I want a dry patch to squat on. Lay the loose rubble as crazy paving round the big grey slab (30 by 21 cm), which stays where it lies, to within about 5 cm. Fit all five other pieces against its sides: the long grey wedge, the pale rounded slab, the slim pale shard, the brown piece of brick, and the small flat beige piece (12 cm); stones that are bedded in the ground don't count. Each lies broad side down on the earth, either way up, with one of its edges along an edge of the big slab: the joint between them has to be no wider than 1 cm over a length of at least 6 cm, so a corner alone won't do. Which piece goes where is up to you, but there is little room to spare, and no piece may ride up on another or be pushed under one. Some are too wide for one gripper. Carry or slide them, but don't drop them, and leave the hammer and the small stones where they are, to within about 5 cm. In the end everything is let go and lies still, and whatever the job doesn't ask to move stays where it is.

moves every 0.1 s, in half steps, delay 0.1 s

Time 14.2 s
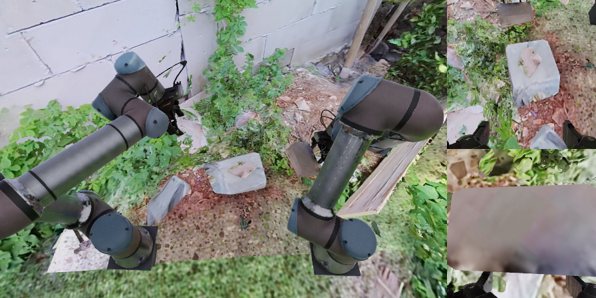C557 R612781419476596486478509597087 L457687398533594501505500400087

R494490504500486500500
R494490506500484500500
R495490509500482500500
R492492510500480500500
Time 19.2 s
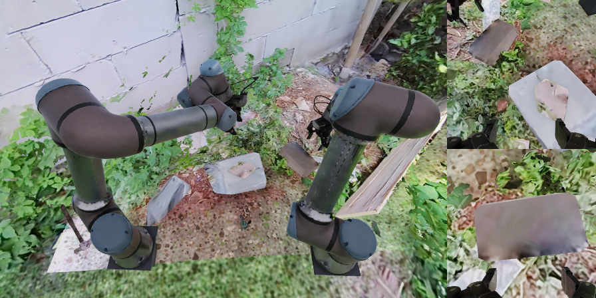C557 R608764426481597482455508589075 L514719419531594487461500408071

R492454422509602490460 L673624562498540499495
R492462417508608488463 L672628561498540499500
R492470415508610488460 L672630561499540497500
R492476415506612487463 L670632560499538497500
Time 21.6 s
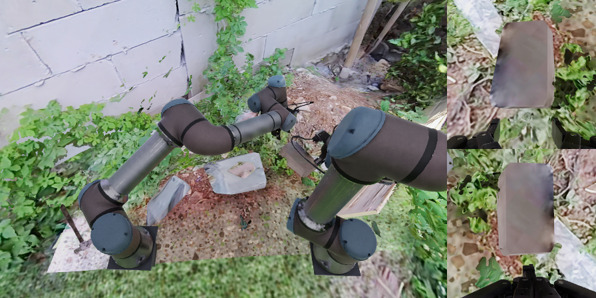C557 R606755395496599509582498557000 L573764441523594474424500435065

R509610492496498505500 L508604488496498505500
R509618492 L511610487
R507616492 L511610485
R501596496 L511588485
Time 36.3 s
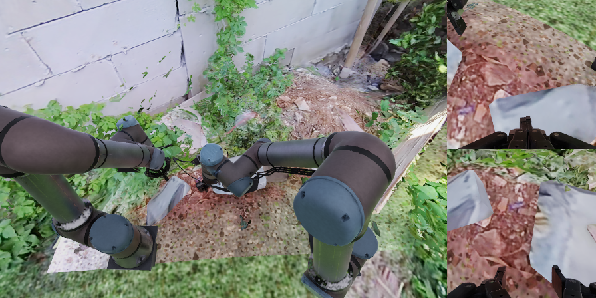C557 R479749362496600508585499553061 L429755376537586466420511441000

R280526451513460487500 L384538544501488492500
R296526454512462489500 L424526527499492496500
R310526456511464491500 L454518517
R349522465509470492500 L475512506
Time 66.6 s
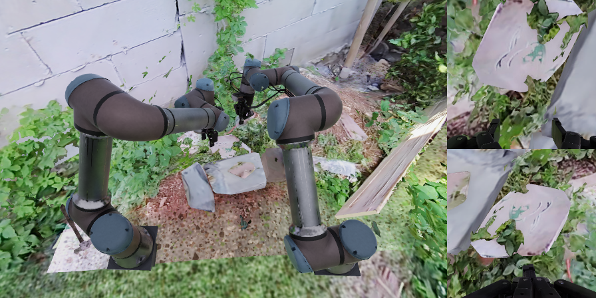C557 R517758458486591462434520573000 L476755425498596471560479423065

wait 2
R513498498500504500500 L503498497501504498500
R526494498502510501500 L508496494503508499500
R566488497504524501514 L518492485506520496504
R600482497506536502511 L527488475508530494500
R644476497508550503522 L544484464509546490510
R676470495510562501522 L556480453513560487510
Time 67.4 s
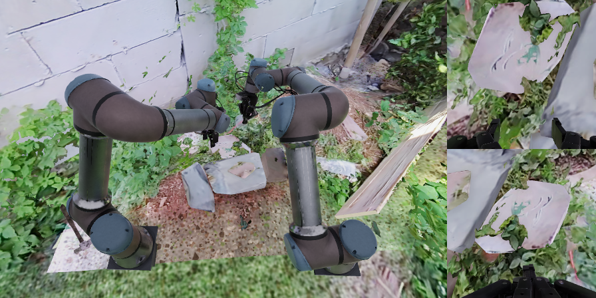C557 R522757458484592464439519577000 L477754424497596473556479420065

R700470495512570502525 L569478443515576482514
R712472494513576500521 L581476434516588478512
R721476493515578501527 L587478428515596473515
R724478492513580498523 L593480423514600471513
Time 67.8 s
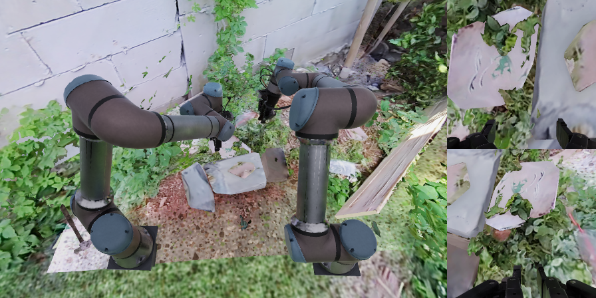C557 R547753458474593475464515592025 L486751417497598480527481405077

R726482493513580498527 L590486425509596472508
R726484493514580496523 L587490428507592473507
R728488493514580496527 L576494437504580476500
R728490493513580494523 L564496445503570478500
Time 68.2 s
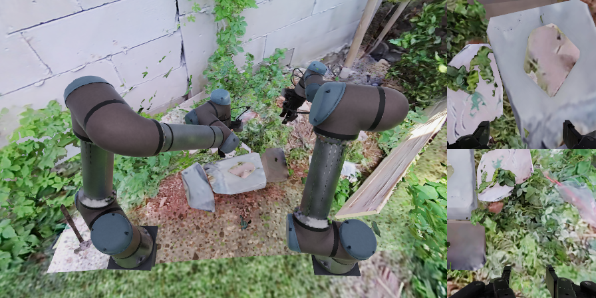C557 R574750457469595490497509600048 L496749409502599485485485402087

R730494492513580494527 L548498457501552484500
R730496492511580493523 L536500468500540487500
R730498492511580493524 L522500478499524491500
R730500492509582490519 L513500485499514496500
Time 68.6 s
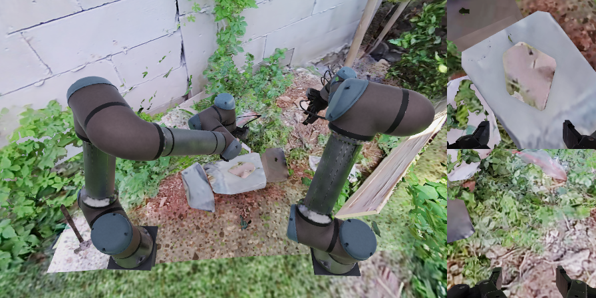C557 R602749457471595506530503595071 L503749403506599485461488409087

R730504492509582490513 L505502491499508497500
R732506493508582488508 L502502494
R733510491508580488500
R733512491506580487500
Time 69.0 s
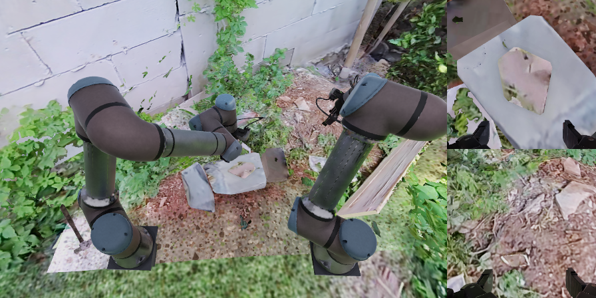C557 R630749456479596519560498580087 L504749402507599484457489411087

R716520489506576489500
R702522489504570489500
R663518493503556491500
R626516495502544494500
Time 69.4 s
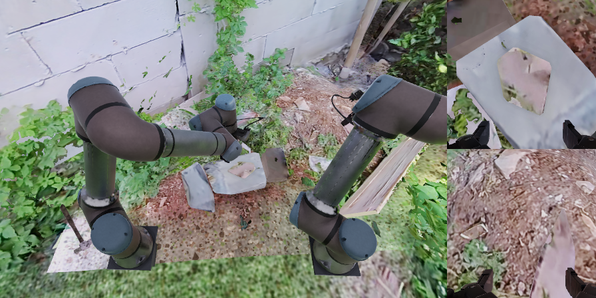C557 R653750455490596525580493560087 L504749402507598484456489411087

R582514495501528496500
R547510497501518498500
R526508498500510500500
R513506498
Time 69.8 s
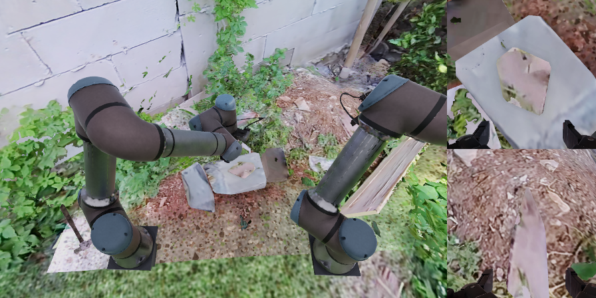C557 R668751455497596527589490545087 L504749402507598484456488411087

R506506500
R503506499
R501506498
R501506498
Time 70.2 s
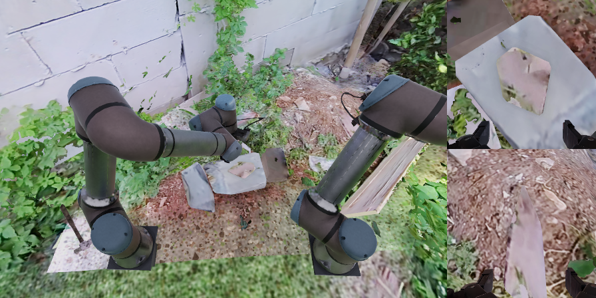C557 R669752455497596528589490544087 L504749402507598484456488411087

R500506500
R500506500
R500504500
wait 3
L503516499
L506532496501500503500
L510564489
L512592483501502504500
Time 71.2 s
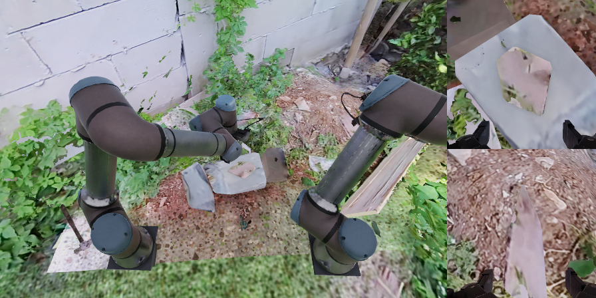C557 R669752455497596527590490543087 L504751402507598484456488411087

L513602481
L511604480
L509584484
L509566486
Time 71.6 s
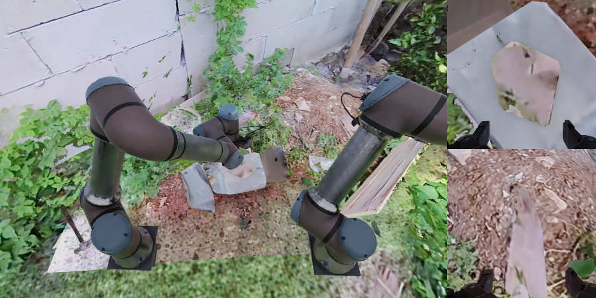C557 R669752455497596527590490543087 L506761400505599484456488411087

L513546487
L517530487
L521518486
L521510486
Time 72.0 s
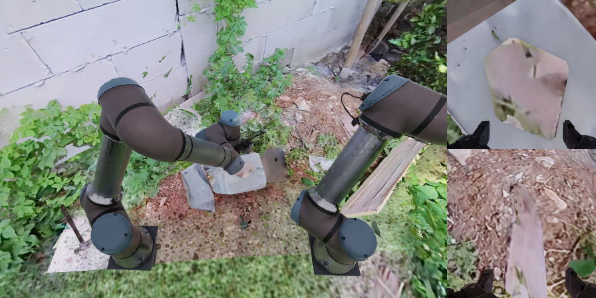C557 R669752455497596527590490543087 L507768398505599484456488411087

L518506489
L515506492
L510504495
L507502498
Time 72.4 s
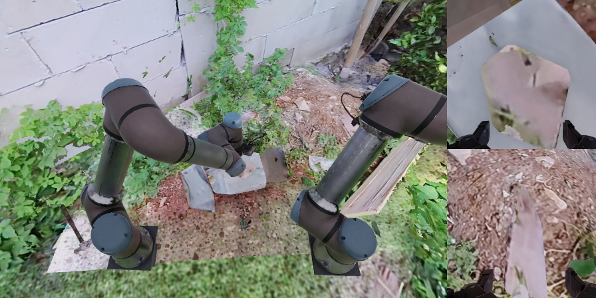C557 R669752455497596527590490543087 L509770397504599484456488411087

L504500499501500498471
L504500499501500498471
L502500501500500500471
hold
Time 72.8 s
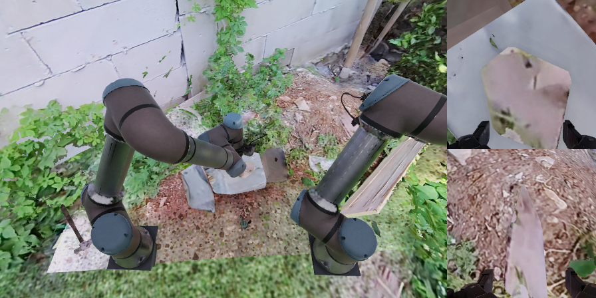C557 R669752455497596527590490543087 L510770397505599484456488411087

L500490500500500500478
L499478502500500500478
L501450504500500500478
L502424507
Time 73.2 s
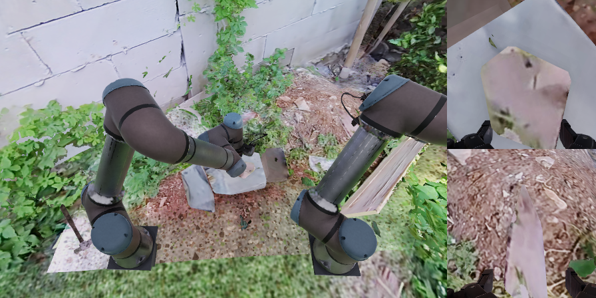C557 R669752455497596527590490543087 L510769397504599484456487411081

L502422507
L500426506
L501446504
L501464504
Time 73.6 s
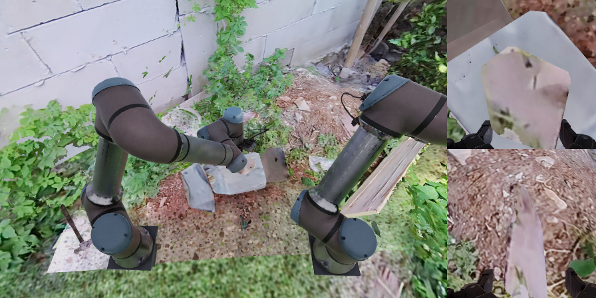C557 R669752455497596527590490543087 L510762397504599484456487411081

L501478503
L501488503
L501492503
L501494503
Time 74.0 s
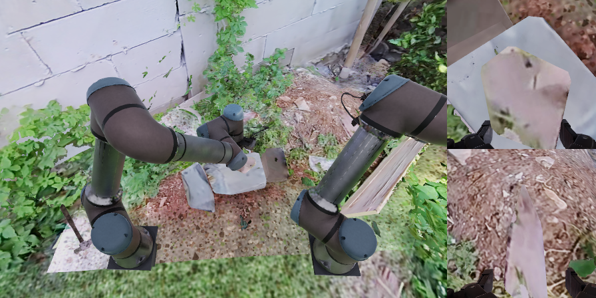C557 R669752455497596527590490543087 L510758397504599484456487411081

L501496503
hold
hold
hold
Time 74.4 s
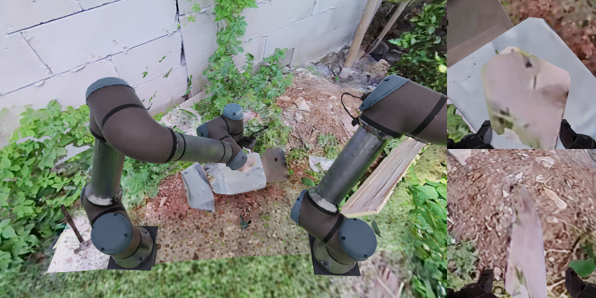C557 R669752455497596527590490543087 L510757398505599484456488411081

hold
L498502493500492500490
L498502487502486501490
L495502465504464501490
L492504447504446501490
L494502422506420502490
L493502405508398503490
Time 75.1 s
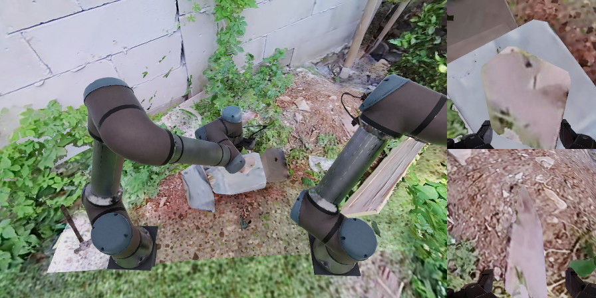C557 R669752455497596527590490543087 L509757395506599486468489406081

L498500392507384504490
L501498382507374504490
L506496380506370506490
L512494380506366506490
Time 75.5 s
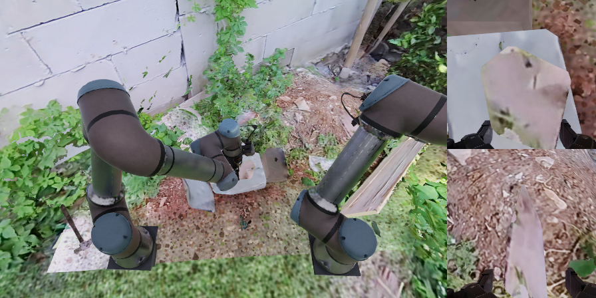C557 R669752455497596527590490543087 L509757383509599493513492401081

L517494384504366508490
L523492387503364509490
L528492391501364509490
L531492394501364509490
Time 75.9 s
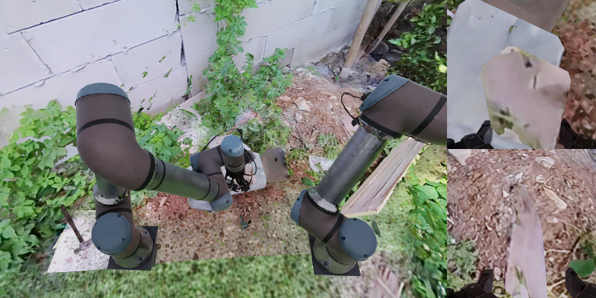C557 R669752455497596527590490543087 L512756369508600500563495423081

L533494399501362511490
L536496404499362510490
L537500413497362509490
L541502421497364509490
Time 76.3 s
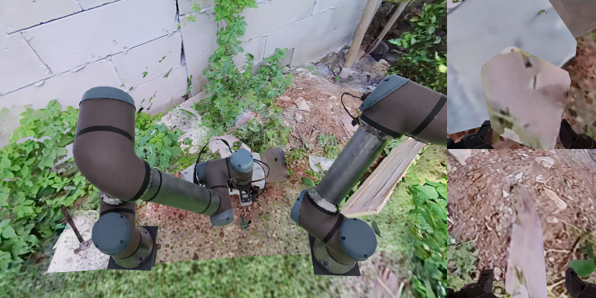C557 R669752455497596527590490543087 L516755357503600503595498469081

L540508429495366509490
L538516435493366508490
L533528446494380506490
L528538454494392506490
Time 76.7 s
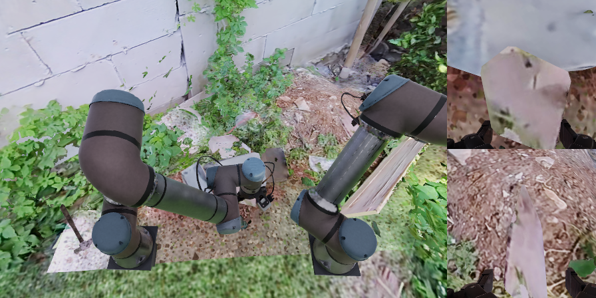C557 R669752455497596527590490543087 L521756348498600501597501525081

L520546466494418504490
L512550477495442503490
L507538485497464501490
L503528491497480501490
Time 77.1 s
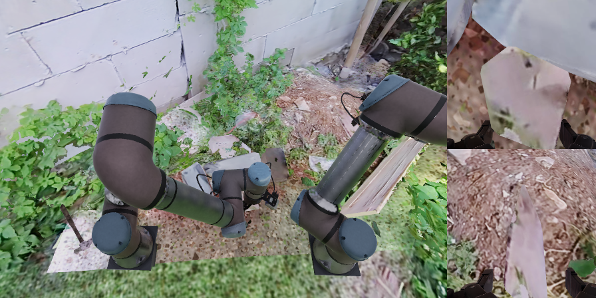C557 R669752455497596527590490543087 L523760344496600498582504557081

L502516494499490502490
L499510496
L499506497
L499504497
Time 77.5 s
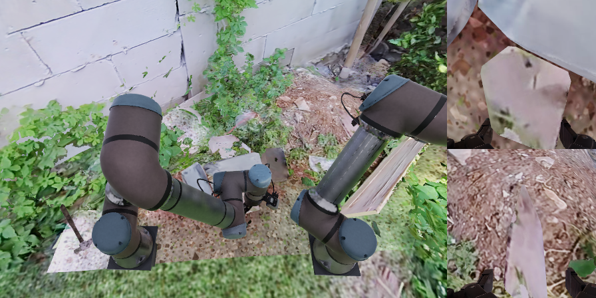C557 R669752455497596527590490543087 L524763343496600497577505564081

L498504499
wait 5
L498506506
L496510513
L496522513
